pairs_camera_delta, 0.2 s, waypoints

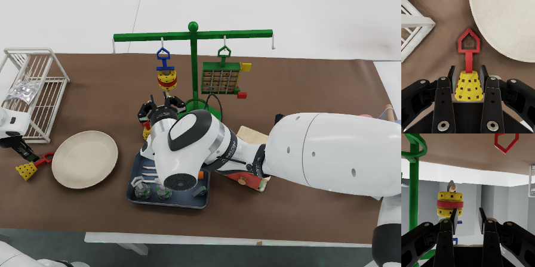R -127 -110 800, -25 -62 74, -96 25 -11, 36. L -564 72 880, 0 52 85, 74 57 -35, 38. Camera 856, 0 -52 -85

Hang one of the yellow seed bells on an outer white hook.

R: position x=+4 y=+35 z=+21 rotation rx=-2.3 ry=-3.8 rz=-8.0 | L: position x=+1 y=+1 z=+0 rotation rx=+0.1 ry=+0.2 rz=-0.1 grip=+1
